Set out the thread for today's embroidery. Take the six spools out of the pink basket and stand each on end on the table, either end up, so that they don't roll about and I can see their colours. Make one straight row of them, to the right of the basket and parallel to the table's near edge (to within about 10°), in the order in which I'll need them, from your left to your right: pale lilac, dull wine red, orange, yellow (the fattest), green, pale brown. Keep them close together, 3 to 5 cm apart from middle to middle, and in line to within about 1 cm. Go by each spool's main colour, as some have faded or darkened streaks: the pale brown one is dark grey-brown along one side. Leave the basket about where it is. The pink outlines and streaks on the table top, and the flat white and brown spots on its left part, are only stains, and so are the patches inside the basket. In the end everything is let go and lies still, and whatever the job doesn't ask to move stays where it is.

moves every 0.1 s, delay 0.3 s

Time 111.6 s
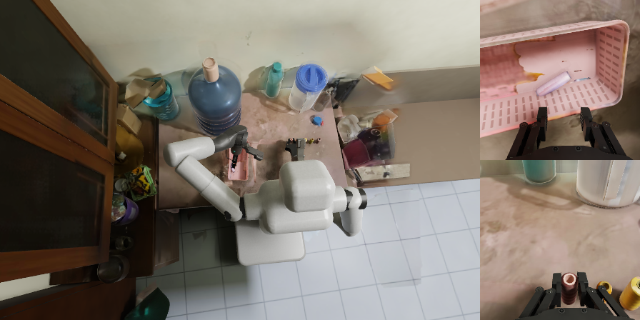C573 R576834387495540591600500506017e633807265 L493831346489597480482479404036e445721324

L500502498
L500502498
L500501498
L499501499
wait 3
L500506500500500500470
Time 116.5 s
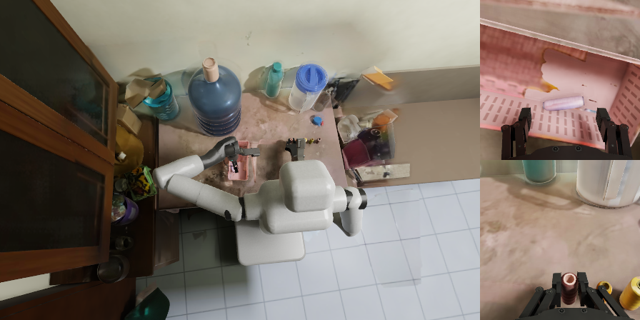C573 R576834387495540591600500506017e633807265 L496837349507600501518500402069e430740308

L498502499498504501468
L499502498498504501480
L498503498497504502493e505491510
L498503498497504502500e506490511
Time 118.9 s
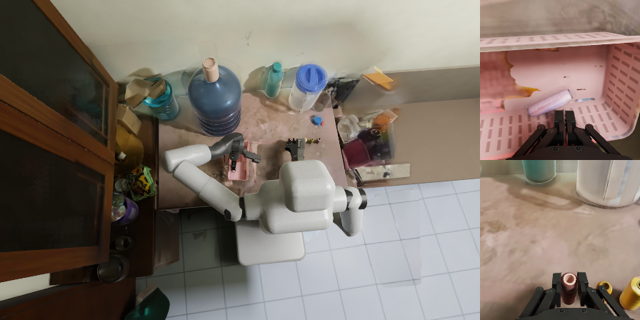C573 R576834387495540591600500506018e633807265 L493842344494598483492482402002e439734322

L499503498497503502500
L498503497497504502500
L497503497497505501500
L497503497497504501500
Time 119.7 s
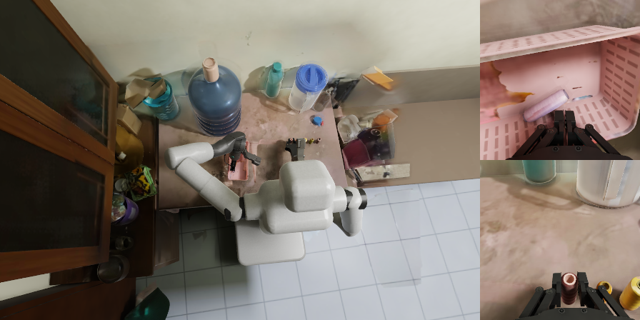C573 R576834387495540591600500506018e633807265 L492844343489597478484476404002e442735325

L500504499
L499504499
L499504500
L499503500
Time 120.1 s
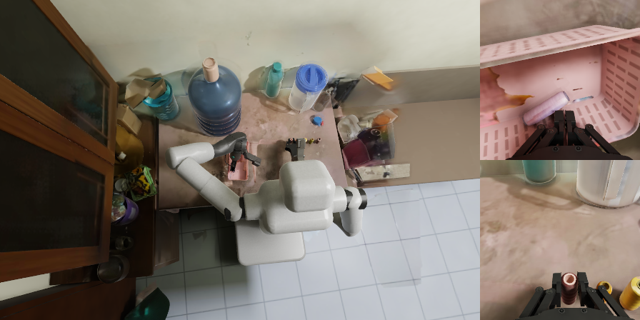C573 R576834387495540591600500506018e633807265 L492845343488597477482476405002e442736326

L499503500
L500502500
L500502500
L500502500
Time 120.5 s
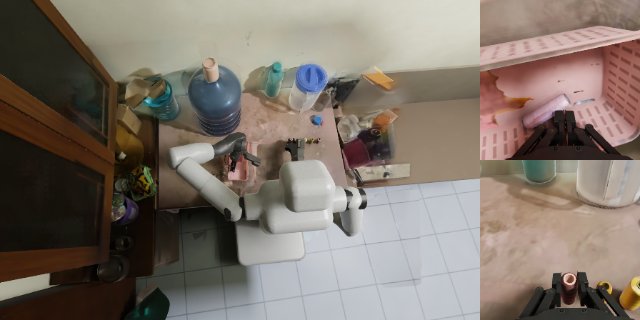C573 R576834387495540591600500506018e633807265 L491846343488597477483475405002e442737326

L500502500
L500502500
L500500500
hold
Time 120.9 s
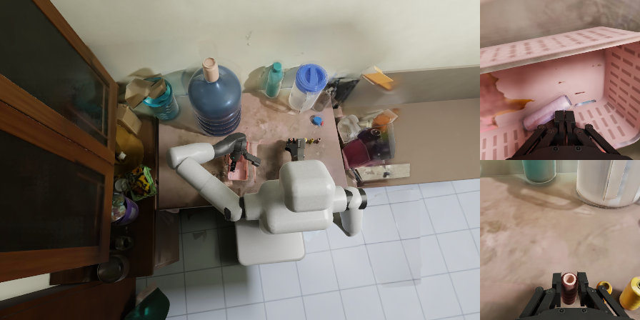C573 R576834387495540591600500506018e633807265 L491847343488597477483475405002e442737326

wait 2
L502500501
L504500502
L505500502
L505500501
L505500502
L505500502
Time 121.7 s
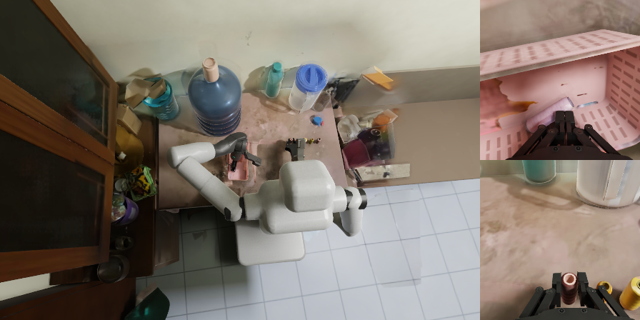C573 R576834387495540591600500506018e633807265 L492847344488597477482475405001e443738327

L505500502
L505500502
L504500502
L504500502
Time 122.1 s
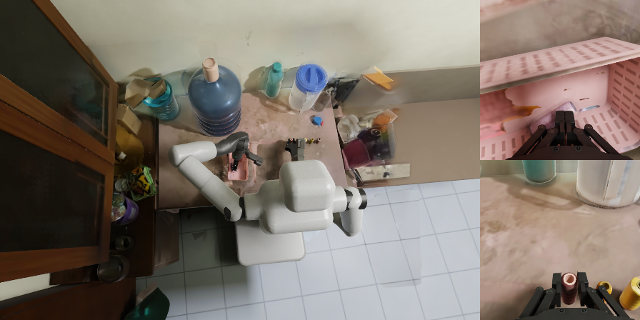C573 R576834387495540591600500506018e633807265 L494847344488597477482475405001e444738328

L505500502
L505500502
L503492501500499500528
L501484500500499500528
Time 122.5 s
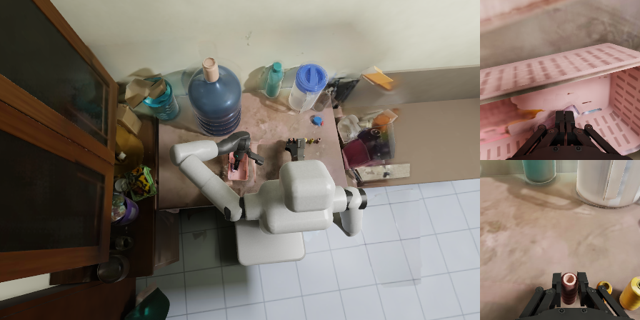C573 R576834387495540591600500506018e633807265 L496847345488597477482475405001e445738330

L501476501501500500540
L500471502501500500540
L500481502501500500532e500482497
L500493503501500500514e502489500
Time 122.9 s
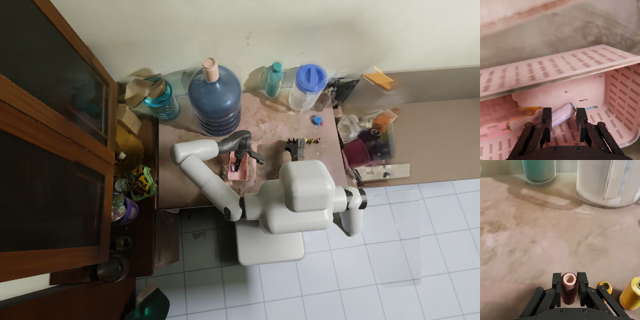C573 R576834387495540591600500506018e633807265 L497843345488596477483475405032e446736330

L498499501
hold
hold
L496504499500500500460
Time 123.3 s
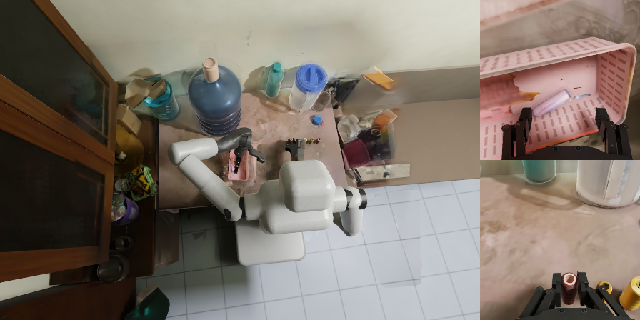C573 R576834387495540591600500506018e633807265 L498837345488597478483476404068e445731328

L493508497500500500460
L491510496499499500460
L492510495499499500469
L492510496500500500481
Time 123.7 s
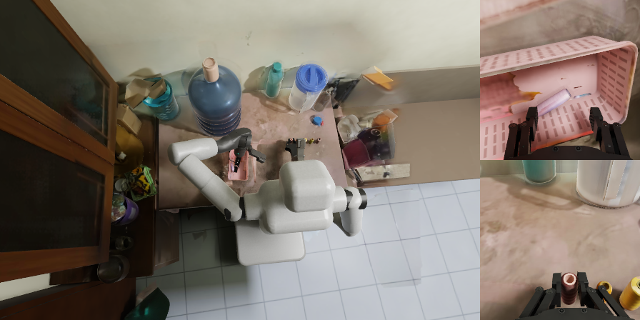C573 R576834387495540591600500506018e633807265 L497838345488597478483476404046e445732328

L492510495500500500493
L492510494
L492510495
L495511496
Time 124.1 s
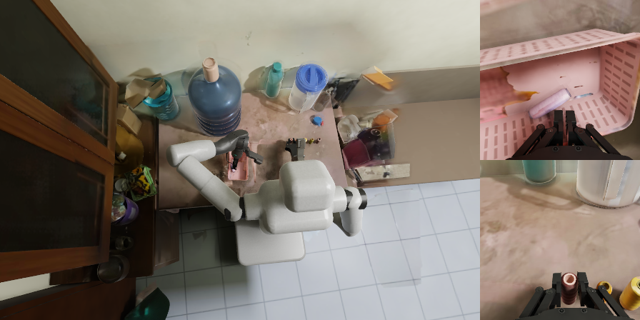C573 R576834387495540591600500506018e633807265 L494841344488597478483476404003e444733327

L498511498
L499509498
L499507499
L501504499
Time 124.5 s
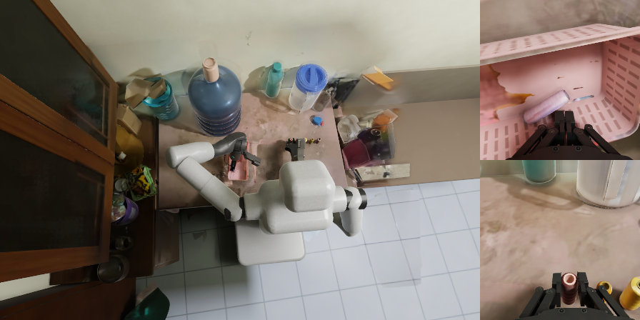C573 R576834387495540591600500506018e633807265 L491845343488597478483476404001e442735326

L503502500e500508501
L505502501499500500505e500508501
L505502501499499500505
L505502501500500500505
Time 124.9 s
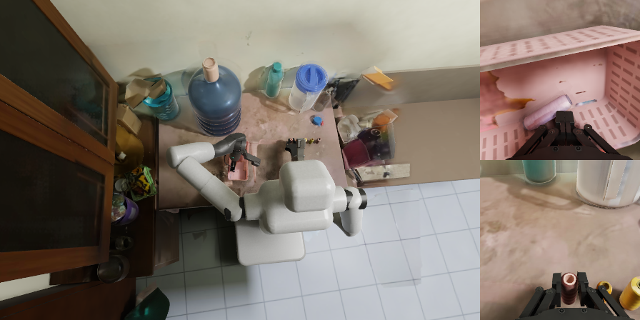C573 R576834387495540591600500506018e633807265 L491847343488597478483476404000e443736327

L505502501500501499505
L505502501500500499505
L505502501500500500505
L505502501500500500505
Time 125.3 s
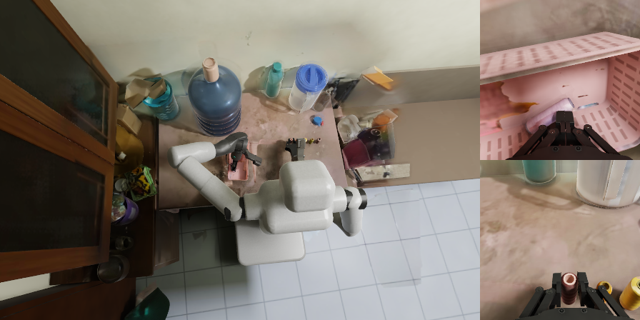C573 R576834387495540591600500506018e633807265 L493847344488597477483475405000e443738328

L505502501500500500505
L504502500500500500505
L504501500500500500505
L504501501500500500505
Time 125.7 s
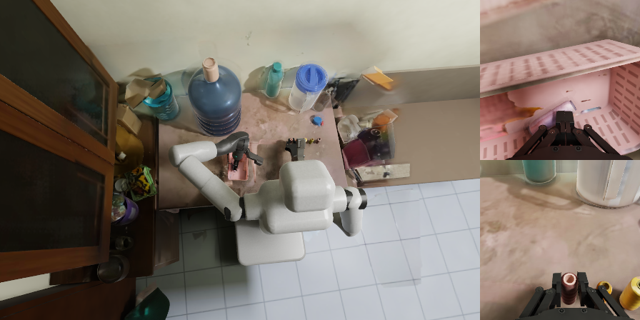C573 R576834387495540591600500506018e633807265 L495847345488597477483476405000e445738329

L505501501500500500505
L503493500500500500505
L501485500499500500505
L500484503504494498519
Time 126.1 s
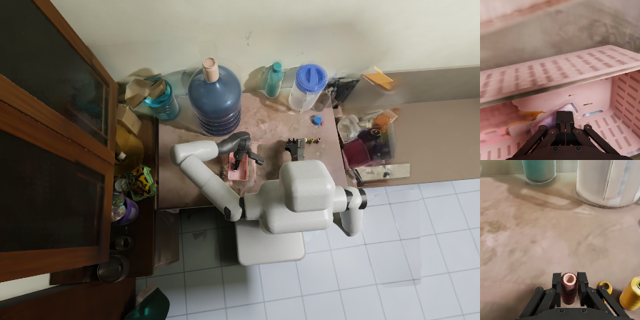C573 R576834387495540591600500506018e633807265 L496847345488597478483476405000e445739329

L500488506508489496519
L499490504508487494529e480498475
L499490505509487494519
L497490505509487496528
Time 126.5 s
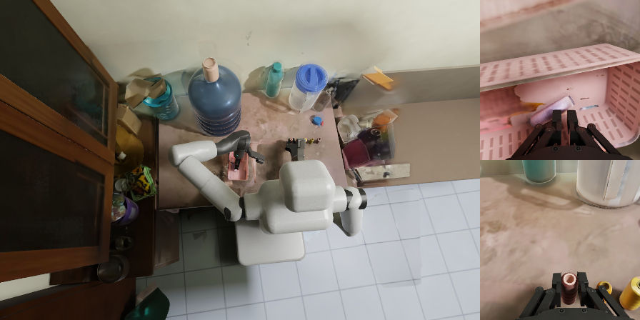C573 R576834387495540591600500506018e633807265 L497843345490598480488479403012e443737327

L499491504508488495519
L499492503508488495528
L498491502508487495519
L499495500505493496511
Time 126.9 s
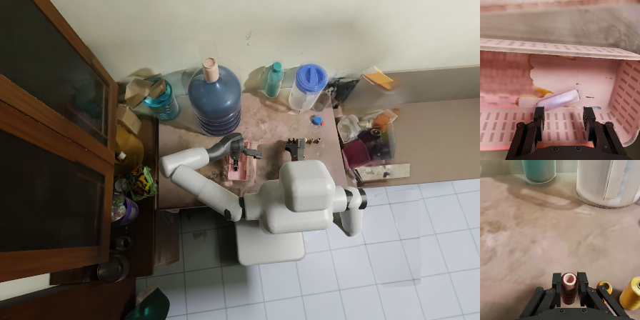C573 R576834387495540591600500506018e633807265 L496839348501600492505492400046e435738316

hold
Le501497502
Le501497503
hold
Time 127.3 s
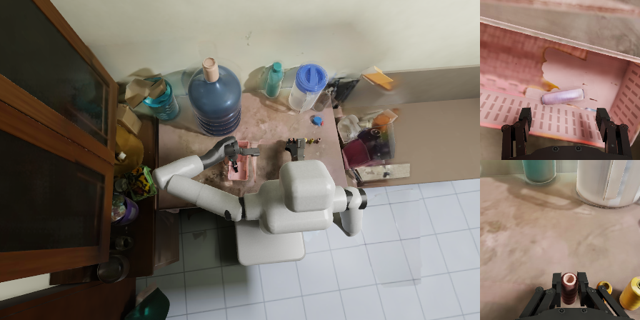C573 R576834387495540591600500506018e633807265 L496837349507600501518500402069e430740307

hold
hold
hold
R500502501 L499506499499500502500
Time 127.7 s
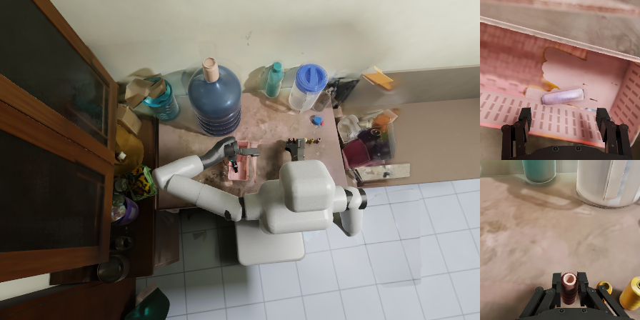C573 R576834387495540591600500506018e633807265 L496837349507600502518500402069e430740307

R500504501499500500490 L498511500499501503500
R500505501 L497515498499502503500
R500505502498500500490 L497516497499503504500
R500505502 L497516497499503504500
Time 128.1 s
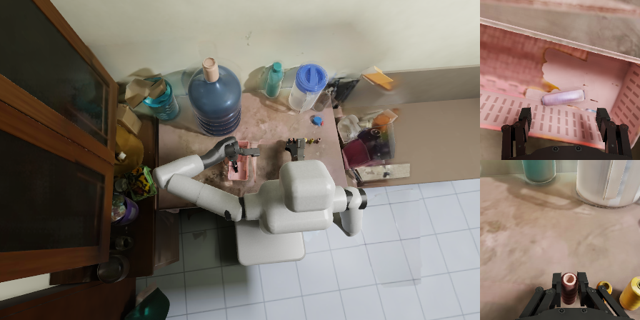C573 R576834387495541591600500506018e633807265 L496838349506600501517500401069e431740309

R500504502498500500490 L497515498499502503500
R500509501 L497515498e506497510
R500511501 L499515498e505497510
R501510500 L498510501
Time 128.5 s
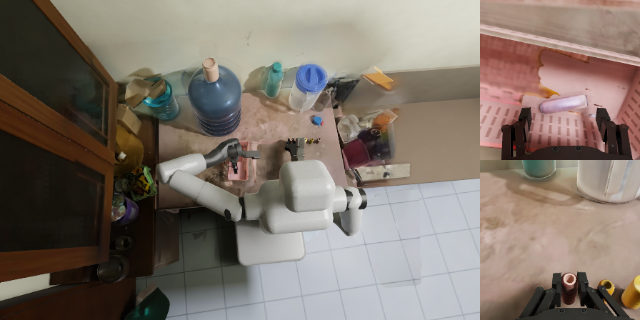C573 R576836387495543590600500506018e633807266 L495844349501600501513500401069e433741313

R500506500 L499507500
R500505500 L499506499
R500503500500500500515 L499504499499500500474
R499501500500500500515 L499502499500500500474
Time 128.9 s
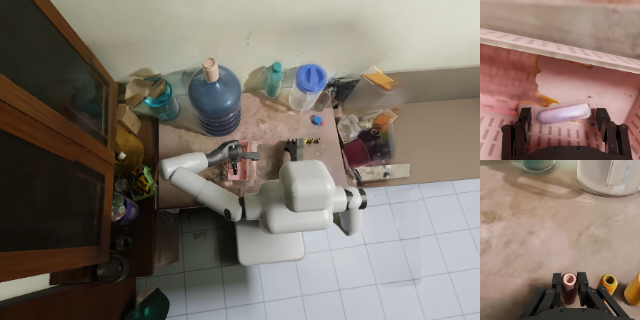C573 R577840387495544590600500506018e632807266 L494848348500600500513500401069e434741316

R499500500500499500512 L500501499500500500484
L500501499500500500488
L499501499499500500488
L499501499499499500488
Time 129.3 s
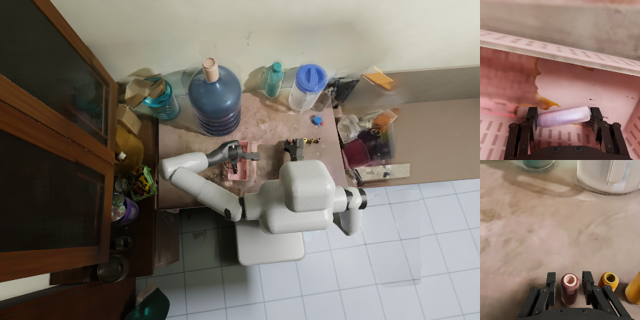C573 R576841387494544590600500506030e632807266 L494849348500600500513500401056e434741316

hold
R500496500 L499500499
R500492500 L499499499
R501490500 L500498499
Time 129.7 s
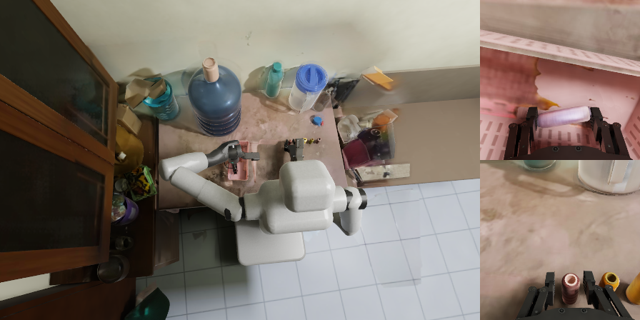C573 R576841387494544590600500506031e633807266 L494849348500600500513500401056e434741316

R501491500 L500498499
R501493500 L500497501e502493502
R501494500 L500497501e502493502
R501495500 L500497503
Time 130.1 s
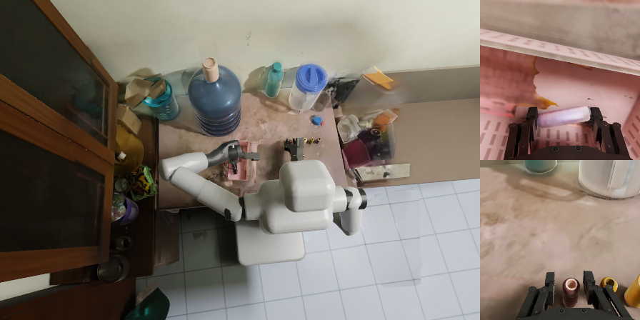C573 R576838387494544590600500507031e633807266 L494849348500600499513499401056e434741316

R501495500 L501498502
R500495499 L501498502
R500495500 L500497502
R500496500 L500497501
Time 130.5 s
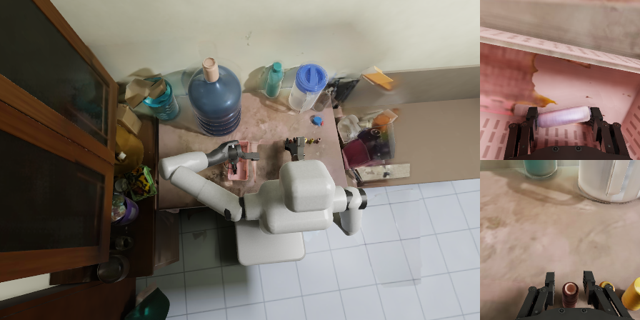C573 R576835388494544590600500507031e633807266 L494849348500600499514499401056e435740316

R500496500 L501498501
R501496500
R501497500
R501497500 L500498501
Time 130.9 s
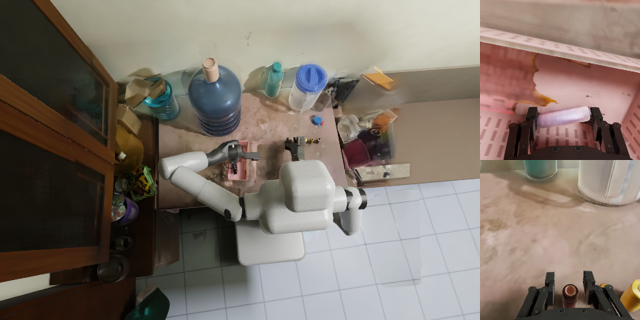C573 R576833387494544590600500507031e633807266 L494848348500600499514499401056e435739316

R500497500 L500498501
R500497500
R500497500
R501497500 L500498501
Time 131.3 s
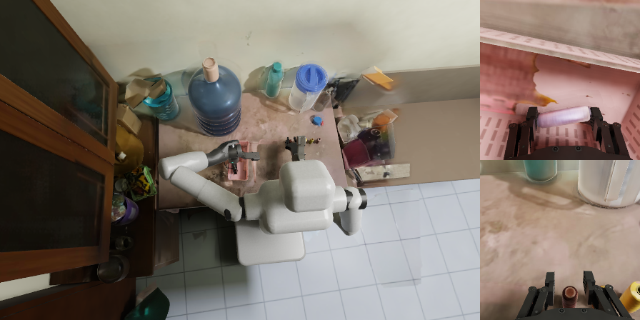C573 R576832387494544590600500507031e633807266 L494848348500600499513499401056e435739316

R501496500
R501496500
R500497500 L500499500
hold
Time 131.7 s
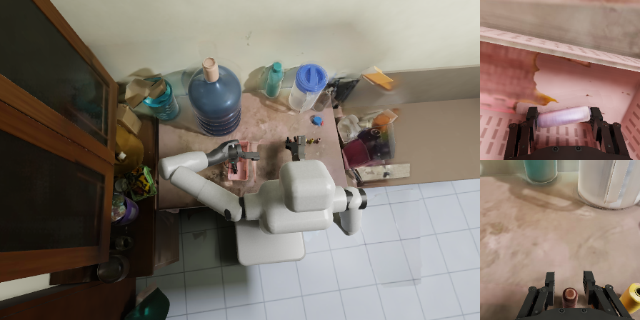C573 R576831387494544590600500507031e633807266 L494848348500600499514499401056e435739316

hold
hold
hold
L500494500
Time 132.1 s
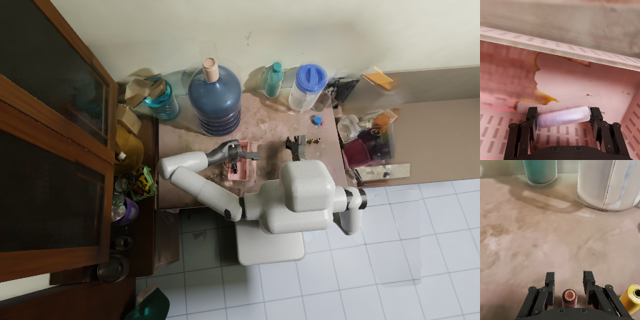C573 R576830387494544590600500507031e632807266 L494847348500600499514499401056e435739316

L500488500
L500485501
L500489501
L500489501
L500487501
L500485502
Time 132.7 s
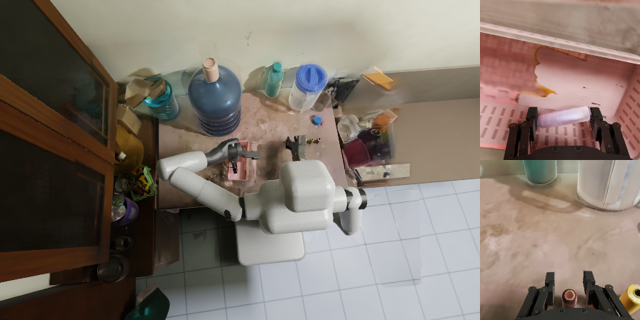C573 R576830387494544590600500507031e632807266 L494843348500600499514499401056e434737315

L500489501
L500489501
L499487501
L499485502
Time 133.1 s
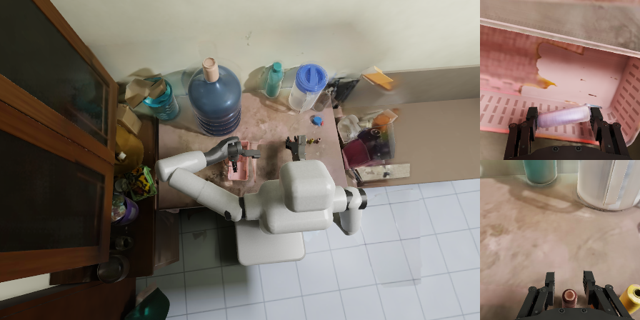C573 R576830387494544590600500507031e632807266 L494838348500600499514499401056e433734313

L499489501
R495500497505494498500 L504495502500500497490e500494497
R490499495510488496500 L507498504499499494490e498497496
R488504491510486495500 L507499506499498493490
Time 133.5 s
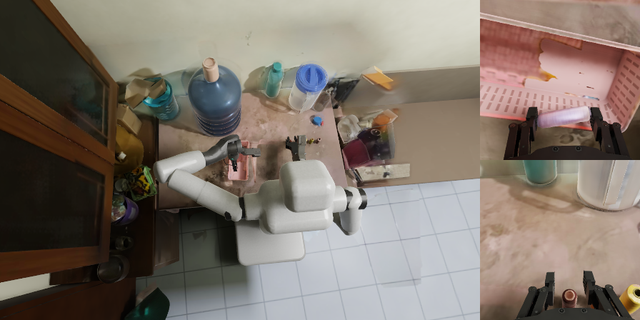C573 R576830387494544590600500507031e633807267 L494833348500600499514499401056e433732311

R488504490510486495500 L508500505499497492490
R488504490510486494500 L508501504499497491490
R488505491510486494500 L508501503498498491490
R488504491510486495500 L508500504498498492490
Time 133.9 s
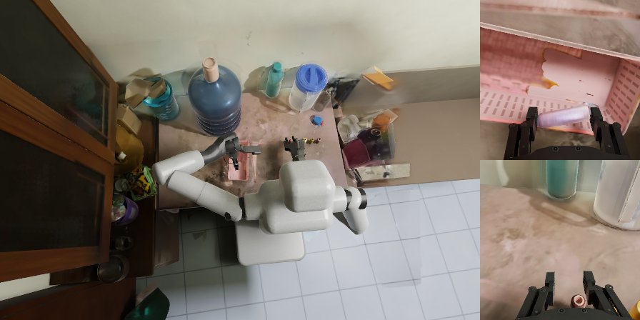C573 R572828386481531593597494522031e642803268 L498831350509600498515497401056e432731310

R489503492510486495500 L508500505498498492490
R489502492511486494500 L508500504498498492490
R489502493511486494500 L508501504498497492490
R488503492510486495500 L508501504498497491490
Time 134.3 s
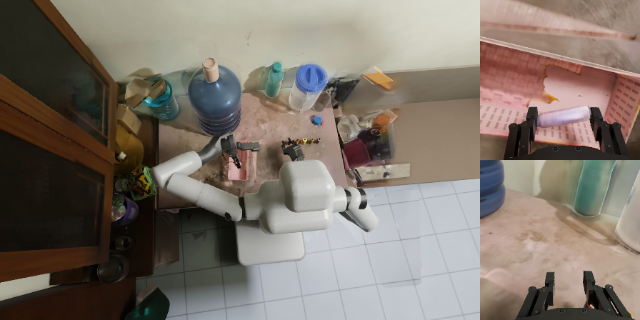C573 R567828383464519591590482539031e651799271 L501831351522598496517493402056e431733307

R489503492511487495500 L508501504498498492490
R489503492511487495500 L508500504499498492490
R489503493511486495500 L509500504499498492490
R489502493511486494500 L508501504498497492490
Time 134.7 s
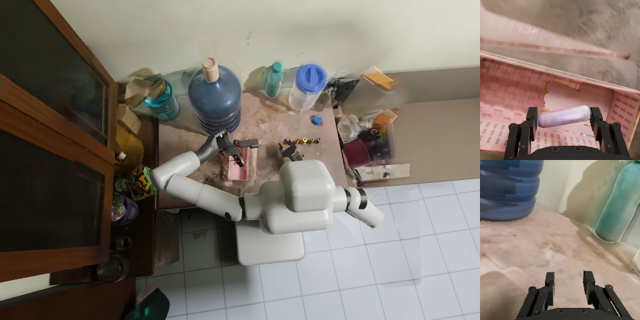C573 R562828380447507585579469552031e655796275 L505831353534594495519488403056e430735306

R489503493511486494500 L508501504498498491490
R489502493511486495500 L507501504498498491490
R490503493511487495500 L507501504498497492490
R489503493511487495500 L508501504498498492490
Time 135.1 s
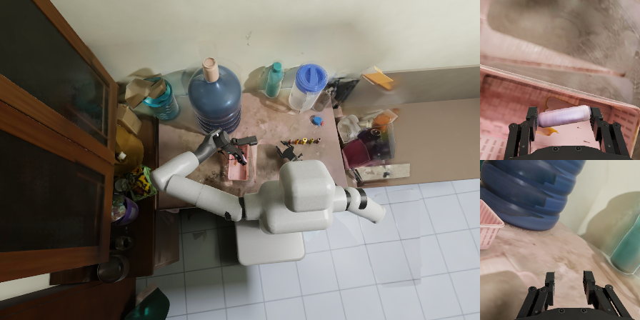C573 R557828377431498573565454560031e657796280 L509830355545589494520483403056e430737306

R489503493510486494500 L508501503498498492490
R489502493511486494500 L508501503498498492490
R489501493512486495500 L509500503498498492490
R489502493511487495500 L509501504498498492490
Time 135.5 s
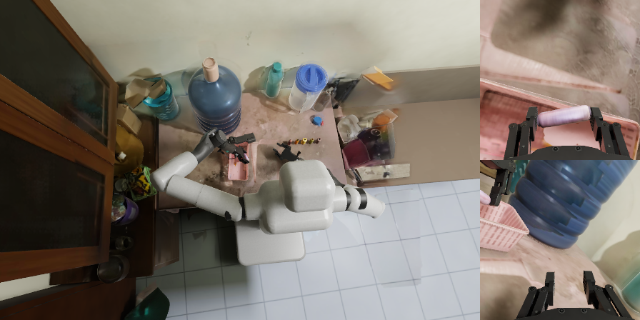C573 R551828373418493557549440563031e657796286 L513830357556583493521478405056e429739306

R489502494511487495500 L509501504498498492490
R483488489511486495500 L516488508498498492490
R477475486511486495500 L524474512498498492490
R474466483511486496500 L527468514499499492490
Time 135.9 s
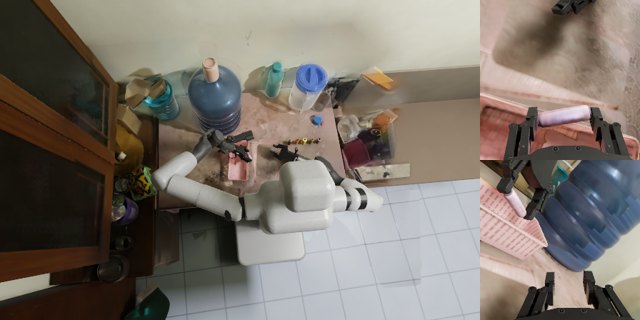C573 R547828370408491538532427560031e656797293 L516829358566575493521473406056e430740307

R474466483511486496500 L527467515500499492490
R485480490507492497500 L516481509500499496490
R496494497503498499500 L504495503
R500503498
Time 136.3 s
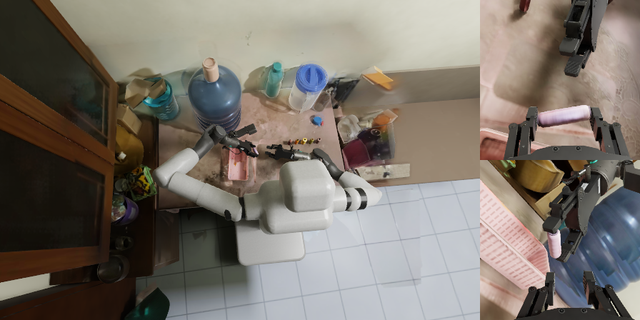C573 R537818364402494517515416553031e656796300 L526818363575566493520467408056e431740310

R501502499
R501502499
R501503499
R500502499
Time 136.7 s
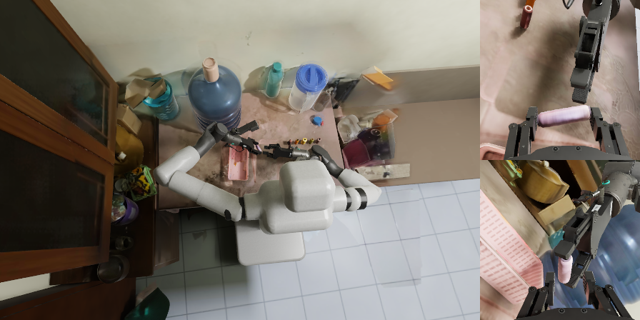C573 R535814363401495513511414549031e655796302 L528815364576564494520467408056e432740311

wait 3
R492501502499499500500e494504504
R475502506497498500500e482511512
R470499508497499500500e479512514
R483498505e489506508
R496499502
R500499502
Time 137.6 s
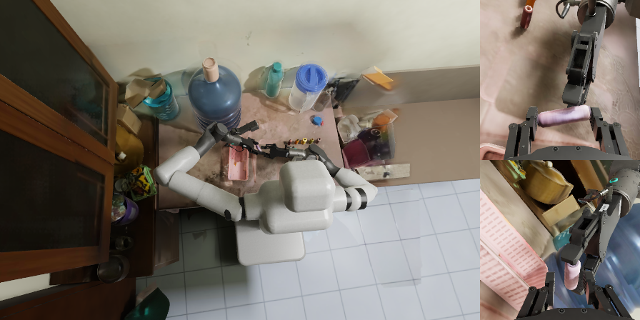C573 R529816364401496511510415552031e652798304 L528815364576564494520467408056e432740311

R500498502
R500498502
R500498502
hold
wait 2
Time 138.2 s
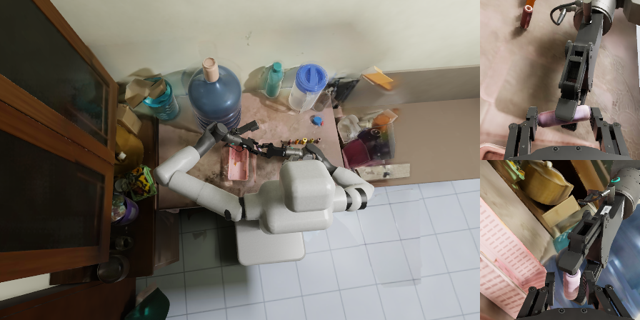C573 R526815365401496511510415552031e650799306 L528815364576564494520467408056e432740311

hold
R500500500500500500493
R500499500500500500493
R500499500500500500478
R500500500500500500482
R500500500500500500490
R500500501500500500493
